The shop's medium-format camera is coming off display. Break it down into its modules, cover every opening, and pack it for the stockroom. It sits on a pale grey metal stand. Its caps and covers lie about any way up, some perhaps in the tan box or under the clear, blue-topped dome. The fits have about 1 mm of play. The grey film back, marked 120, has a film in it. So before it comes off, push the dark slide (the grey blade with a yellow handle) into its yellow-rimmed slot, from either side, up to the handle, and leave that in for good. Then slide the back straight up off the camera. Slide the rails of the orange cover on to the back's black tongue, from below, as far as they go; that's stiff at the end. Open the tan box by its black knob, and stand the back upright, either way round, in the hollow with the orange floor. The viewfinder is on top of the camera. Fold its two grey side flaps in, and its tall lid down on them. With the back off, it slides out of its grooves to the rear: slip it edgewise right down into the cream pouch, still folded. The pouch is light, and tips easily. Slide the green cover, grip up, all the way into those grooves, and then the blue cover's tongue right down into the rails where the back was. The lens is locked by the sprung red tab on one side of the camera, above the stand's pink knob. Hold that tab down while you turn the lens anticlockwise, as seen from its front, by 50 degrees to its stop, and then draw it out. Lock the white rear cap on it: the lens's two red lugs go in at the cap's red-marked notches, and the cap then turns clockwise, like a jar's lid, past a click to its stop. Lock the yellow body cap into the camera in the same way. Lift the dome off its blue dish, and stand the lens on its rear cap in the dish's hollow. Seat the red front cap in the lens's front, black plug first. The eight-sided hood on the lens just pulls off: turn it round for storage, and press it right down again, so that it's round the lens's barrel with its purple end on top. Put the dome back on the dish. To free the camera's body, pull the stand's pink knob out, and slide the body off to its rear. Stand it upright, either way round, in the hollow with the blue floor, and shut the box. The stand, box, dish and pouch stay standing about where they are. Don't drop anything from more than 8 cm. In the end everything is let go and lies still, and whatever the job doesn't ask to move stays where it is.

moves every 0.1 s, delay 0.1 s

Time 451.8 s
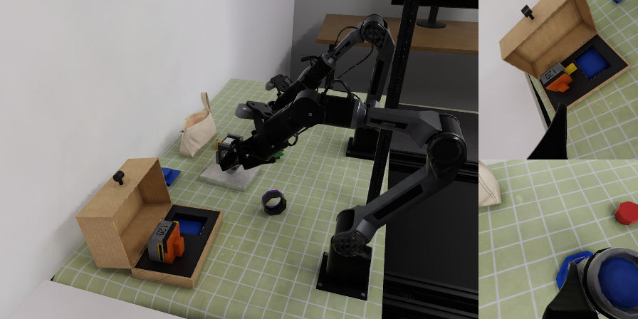C531 R534677616450575543566501575051 L502629450433570526565538566068

R499495504503498500490
R499495504503498500490
R499495504503498500490
R499497505504498500490
R498500505505497500490
R498503505504498500490
R500507505503499499490
R501507504
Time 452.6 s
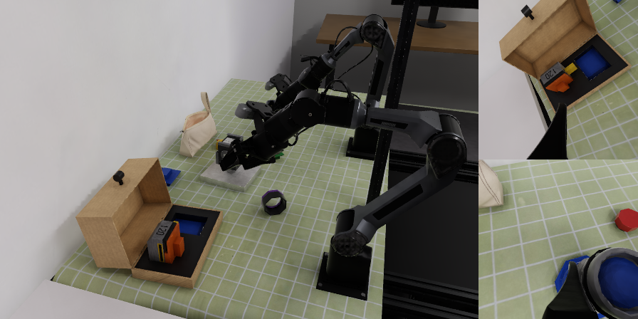C531 R532676616448573544563498578051 L502629450433570526565538566068

R502505504
R502503503
R502503503
R502503503
R502503503
R502503503
R502503503
R502503503
R502503503
R502503503
R502503503
R502503503
R502503503
R502503503
R502503503
R502502502
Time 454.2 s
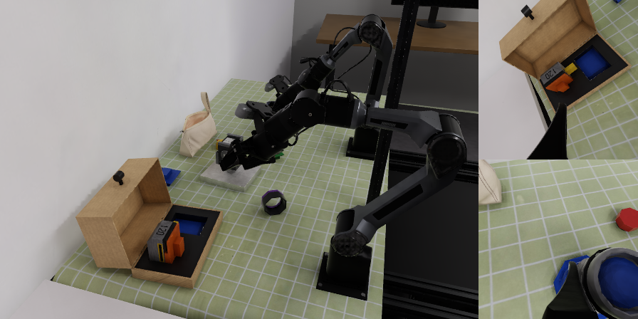C531 R532677617448573544562497578051 L502629450433570526565538566068

R502502502
R502502502
R502502502
R501502502
R501502502
R502502502
R501501502
R501501502
R501501502
R501501502
R502503501
R503504500
R503504500
R502503500
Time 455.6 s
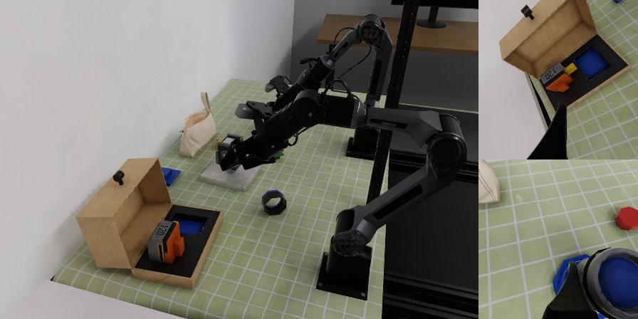C531 R533677617448573544563497578051 L502629450433570526565538566068

R501502500
R501502500
R501502500
R501502500
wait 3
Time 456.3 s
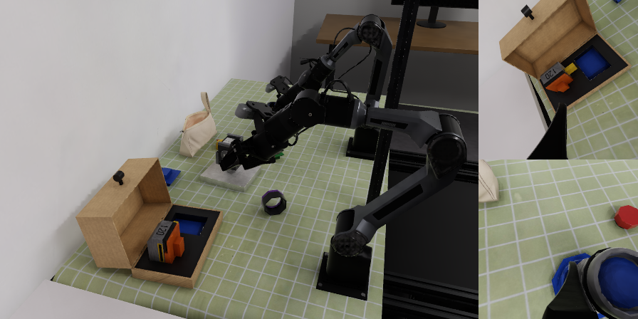C531 R533678617449573545563497578051 L502629450433570526565538566068

hold
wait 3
R499501499
R499503498499500500490
R499504498
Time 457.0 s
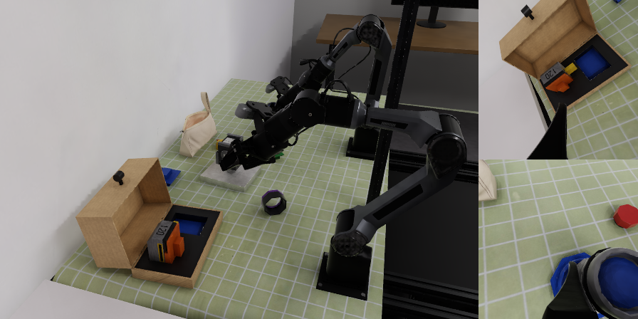C531 R533678617449573545563496577051 L502629450433570526565538566068

R499504497
R499504498
R499505498
R499505499
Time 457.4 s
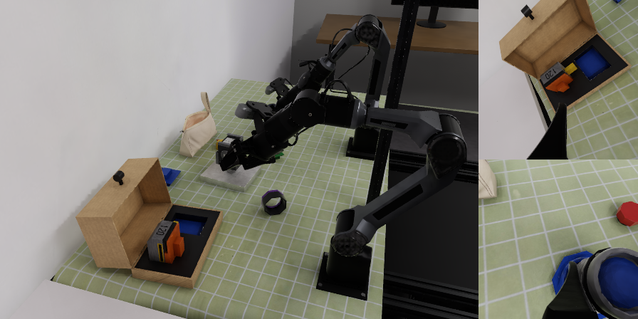C531 R533680617449574544563497577051 L502629450433570526565538566068

R499507499
R500508499
R501510498
R503512497
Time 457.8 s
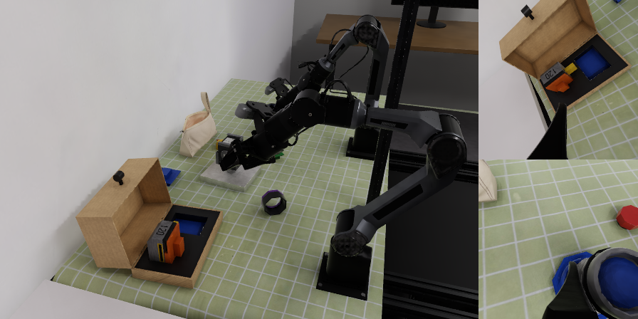C531 R532679617448572546563497577051 L502629450433570526565538566068

R500500500500500500490
R500500500
hold
hold
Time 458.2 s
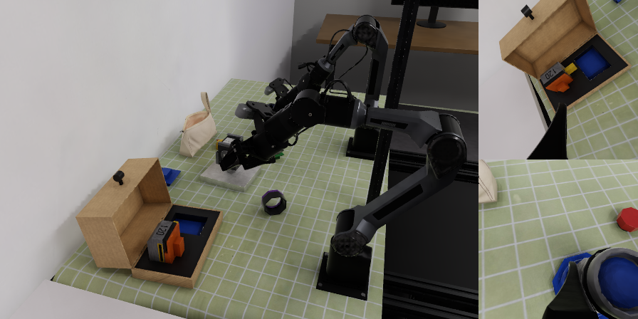C531 R532680618447571546563496578051 L502629450433570526565538566068

R500497498
R500493498497500498490
R500490497496499497490
R499487496496498498490
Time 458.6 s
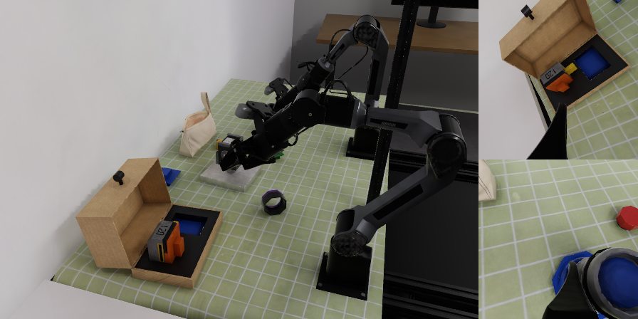C531 R532679617449573545563496578051 L502629450433570526565538566068

R498487499
R496489500
R495491501
R495492501
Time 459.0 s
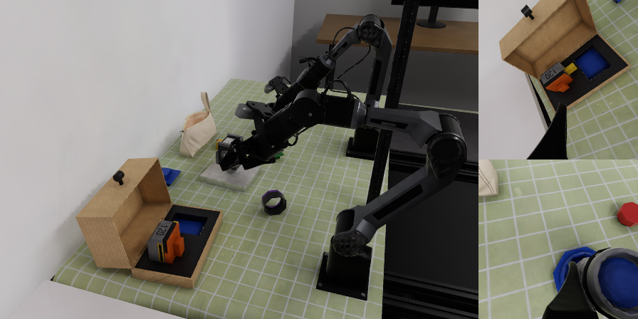C531 R533678616451576543562495578051 L502629450433570526565538566068

R495491501
R495492501
R495492501
R495492501
R495492501
R495492501
R496493500
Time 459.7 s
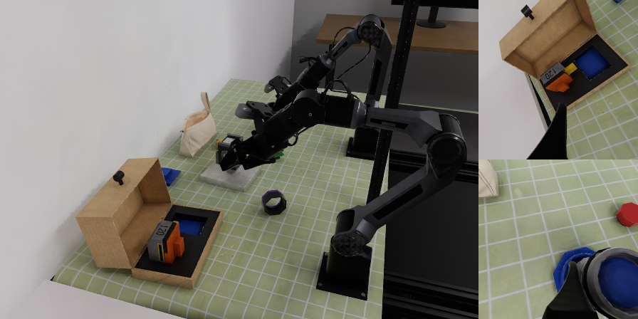C531 R533678616451576543562496578051 L502629450433570526565538566068

R496494500
R496494500
R496494500
R496494500
R496494500
R496494500
R496494500
R497496500
R498497500
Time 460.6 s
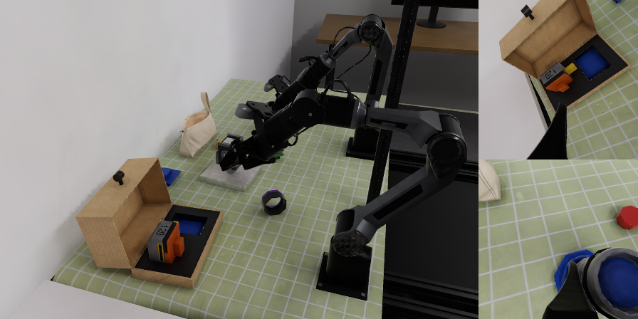C531 R532677617450575543562497578051 L502629450433570526565538566068

R498497500
R498497500
R498497500
R498497500
R498497500
R498499501
R499502501
R499504502
R499507502501501500490
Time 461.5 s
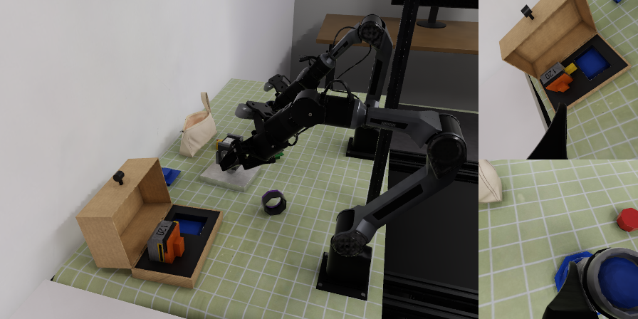C531 R532676617449574543562497579051 L502629450433570526565538566068

R501508501
R502507501
R503505501
R503505500
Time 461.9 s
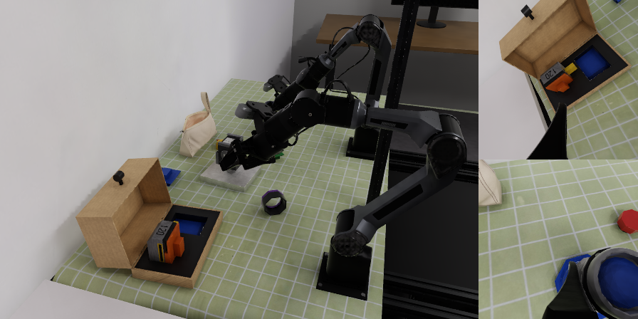C531 R531677617448574543562497578051 L502629450433570526565538566068

R503505500
R503505500
R503505500
R503505500
R503505500
R503505500
R503505500
R503505500
R503505500
R503505500
R503505500
R503505500
R503505500
R503505500
R503505500
R503505500
R503505500
R503505499
R503504499
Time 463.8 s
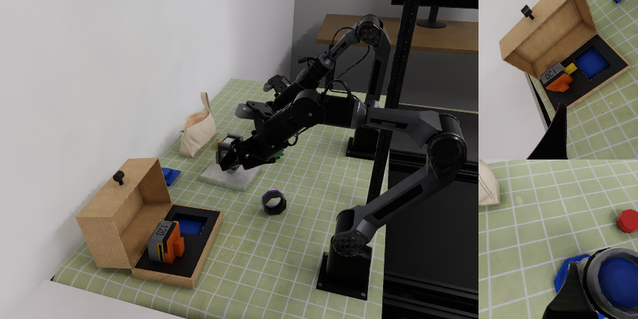C531 R531677618449574544563497578051 L502629450433570526565538566068

R503504499
R502504499
R502504500
R502504500
R503505499
R503506499
R504508499
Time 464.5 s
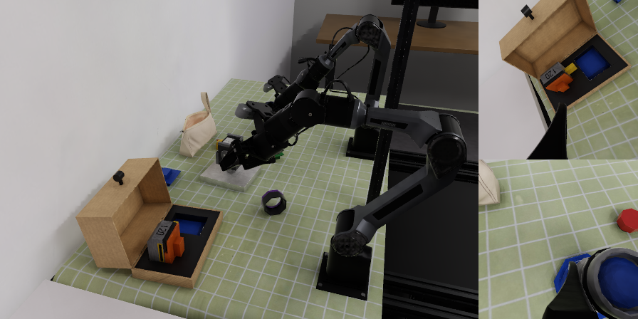C531 R531678617449574544563497578051 L502629450433570526565538566068

R504508499
R503509499
R502509500
R502509500
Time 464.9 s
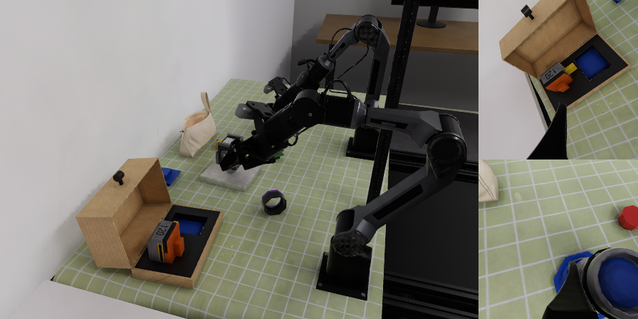C531 R532679617449574544563497578051 L502629450433570526565538566068

R502509500
R503510500
R504512499
R504513499
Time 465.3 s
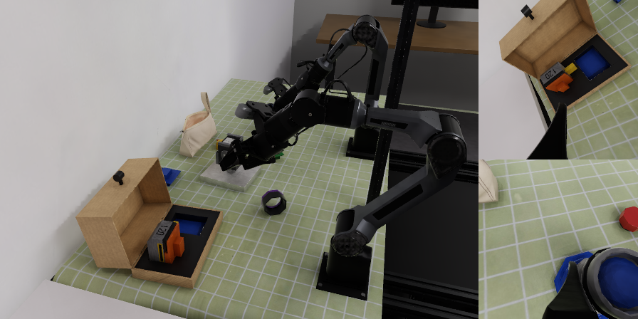C531 R531680618448573544563497578051 L502629450433570526565538566068

R505515498499500497490
R500500500500500500490
R500500500
R501502499
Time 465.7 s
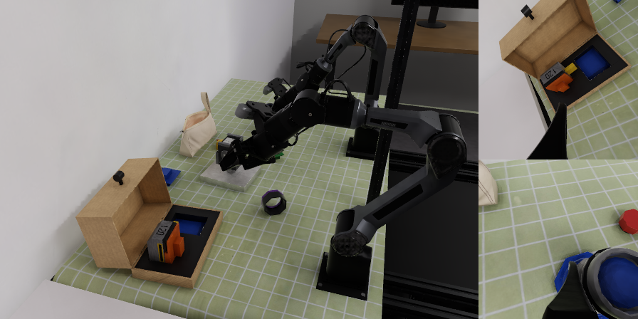C531 R530680618447572545563497578051 L502629450433570526565538566068

R500502499
R500502499
R500497499499499498490
R500493499498498497490
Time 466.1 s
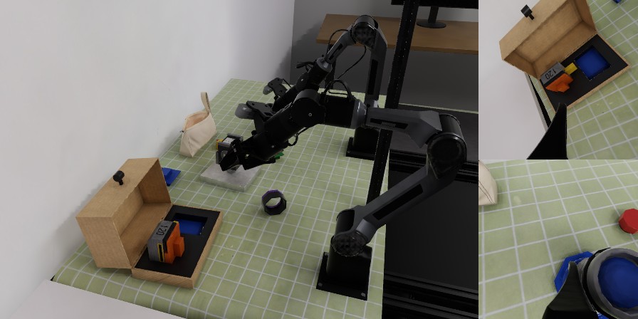C531 R530680618447572545563497578051 L502629450433570526565538566068

R499490499498498497490
R498486500498498497490
R498489501
R498492501
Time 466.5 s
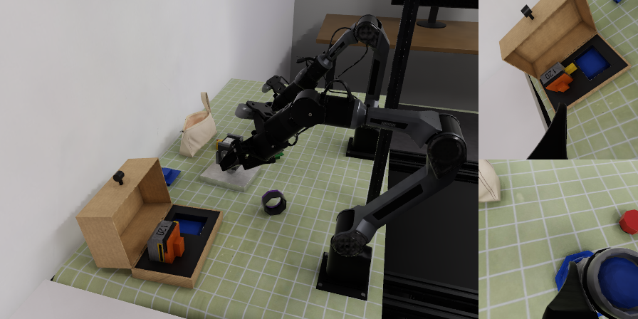C531 R530678618450575543561496579051 L502629450433570526565538566068

R499496501
R498496500
R498496500
R498496500
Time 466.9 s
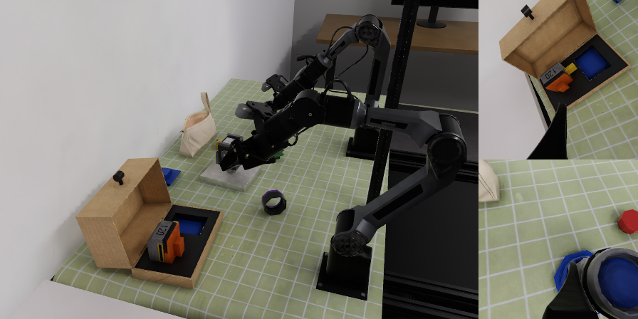C531 R531677618451576542561496579051 L502629450433570526565538566068

R498496500
R498496500
R498496500
R498496500
R498496500
R498496500
R498496500
R498497500
R498498500
R498498500
R499498500
R499498500
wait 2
R500501499
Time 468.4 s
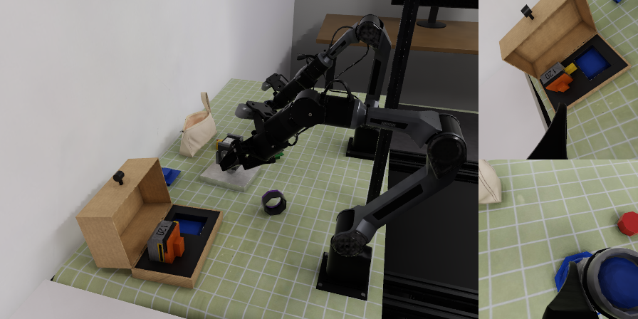C531 R530676618450576542560496580051 L502629450433570526565538566068

R501502497500499501490
R502504496500498500490
R504507495
R506508494
R506509493499498499490
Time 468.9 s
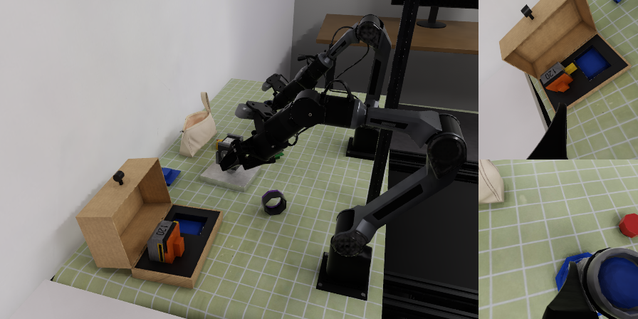C531 R530677618449575542559496581051 L502629450433570526565538566068

R505507494
R504506496
R503504496
R503504497
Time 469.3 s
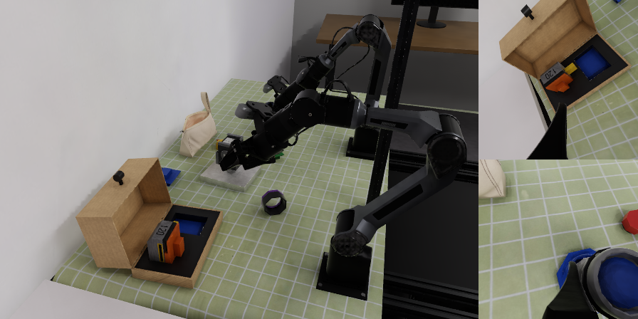C531 R531678617448575541558496582051 L502629450433570526565538566068

R503504498
R503504498
R503504497
R503504497
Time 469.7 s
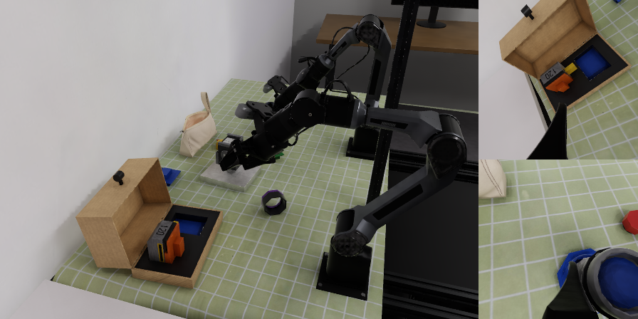C531 R531678617448575541558496582051 L502629450433570526565538566068

R503504498
R503504498
R503504498
R503504497
R503504497
R503504498
R503504498
R503504498
R503504497
R503504498
R503504498
R503504498
R503504498
R503504498
R503504498
R503504498
R503504498
R503504498
R503504498
R503504498
R503504498
R503504498
R503504497
R503504498
R503504498
R503504498
R503504498
R503504498
R503504498
R503503498
R502503498
R502503498
R502503498
R502503498
R502503498
R502503498
R502503498
R502503498
R502503498
R502502499
hold
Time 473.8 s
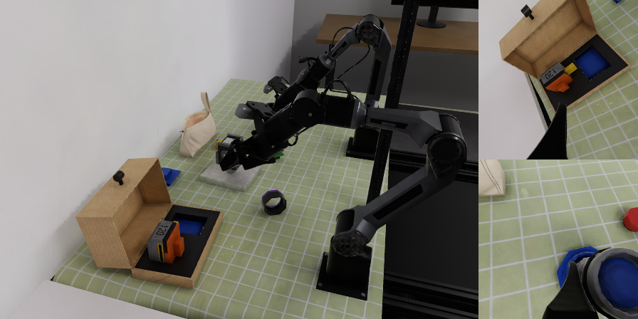C531 R531678616448575541558496581051 L502629450433570526565538566068

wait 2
R499498502
R498497504
R497496504
R495495505
R494495507
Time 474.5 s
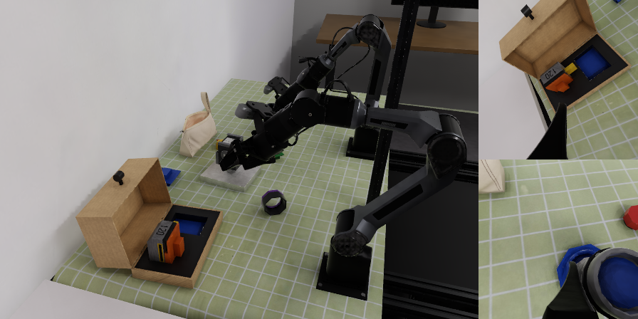C531 R532679616449576540558496582051 L502629450433570526565538566068

R495498507
R496502505
R497503504
R497502503
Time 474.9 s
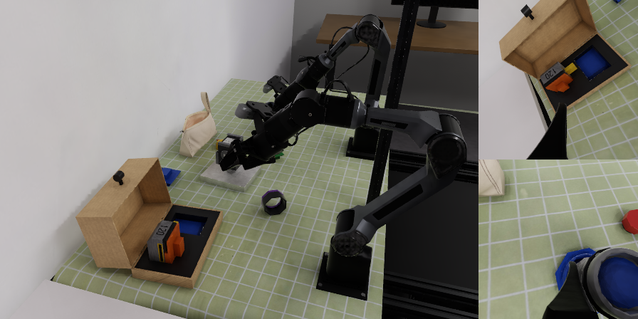C531 R531678617448576540557495582051 L502629450433570526565538566068

R499501503
R499501503
R499501503
R499501503
R499501503
R499501503
R499501503
R499500503
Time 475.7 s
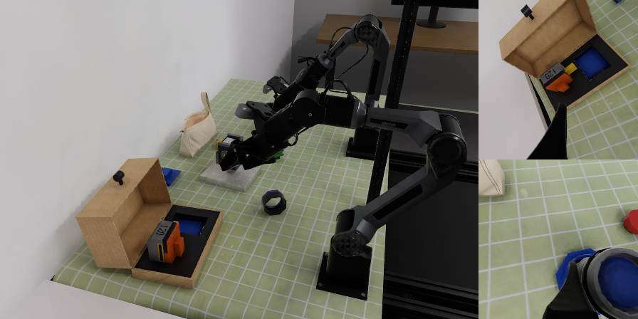C531 R531679617448576540557496582051 L502629450433570526565538566068

R498499502
R498499502
R498499502
R498499502
R498498502
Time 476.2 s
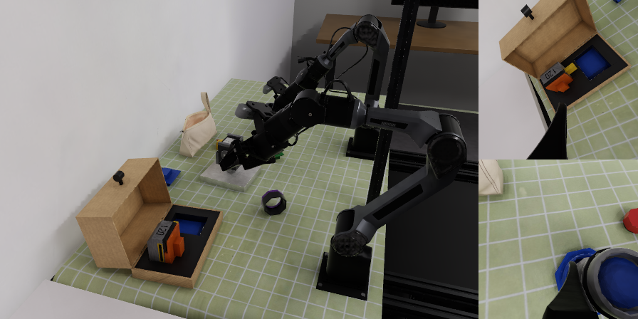C531 R531679618449576540557496582051 L502629450433570526565538566068

R498498502
R498498502
R498499502
R498499501
R498499501
R498498501
R498498501
R498498501
R498498501
R498498501
R498498501
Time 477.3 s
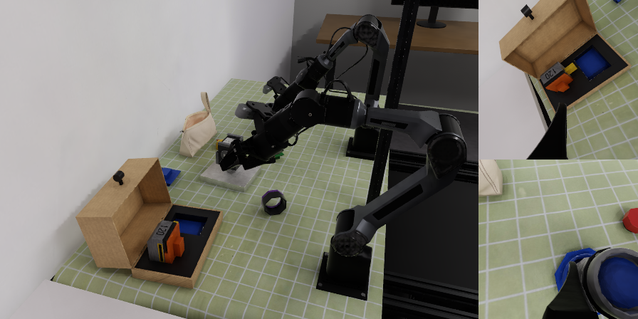C531 R531679618449576540558496581051 L502629450433570526565538566068

R498498501
R498499501
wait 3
R500502501
R500503501
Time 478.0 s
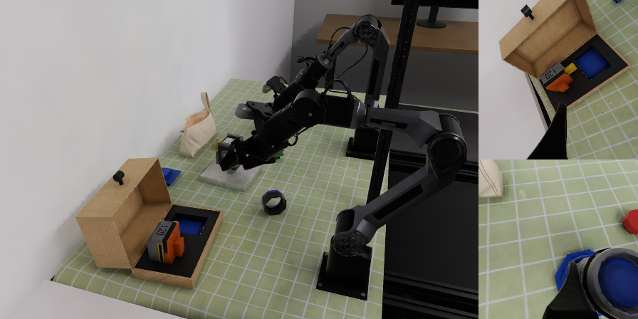C531 R530679618448576540558496581051 L502629450433570526565538566068

R500504501
R501505501
R501506501
R502506501
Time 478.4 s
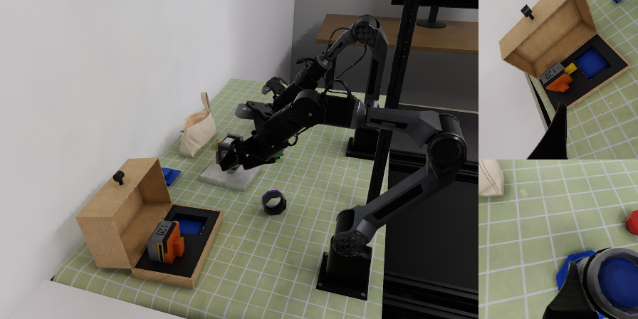C531 R530680618448576540557496582051 L502629450433570526565538566068

R503507502
R503507502
R504508501
R504508501
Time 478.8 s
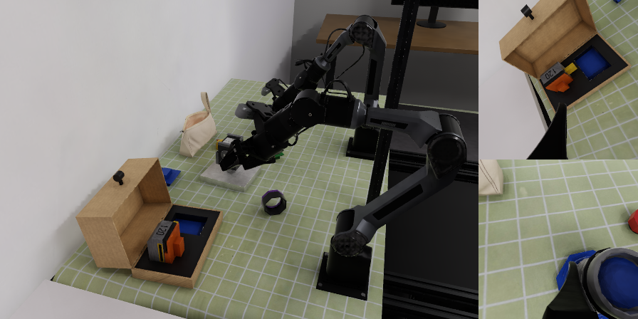C531 R529681618448575540557497582051 L502629450433570526565538566068

R504507501
R505506501
R506506500
R506507500
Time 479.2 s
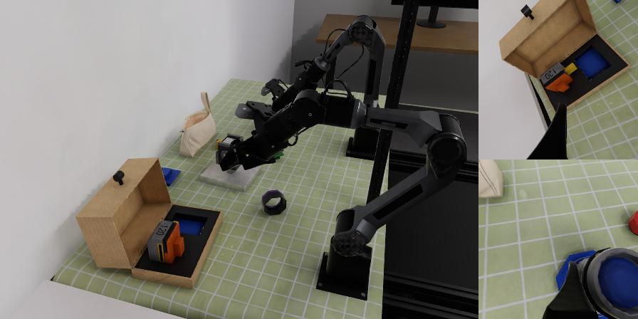C531 R529681618447575540558497582051 L502629450433570526565538566068

R506507500
R506506500
R506506500
R506507500
R506507500
R506506500
R506506500
R506506500
R506506500
R506506500
R506507500
R506507500
R506506500
R506506500
R506507500
R506506500
R506506500
R506506500
R506506500
R506506500
R506506500
R507506498
R508505496
R509504495
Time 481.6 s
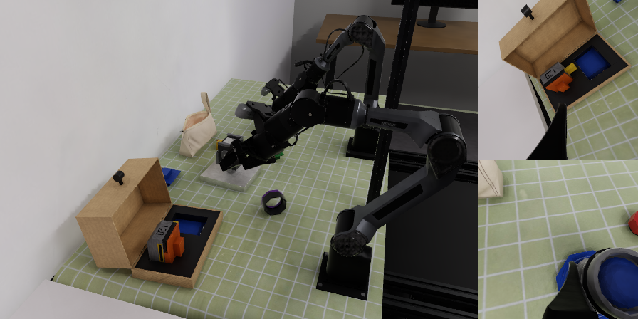C531 R529681618447575540557497582051 L502629450433570526565538566068

R510504494500500499490
R510503492
R510502491
R508502492
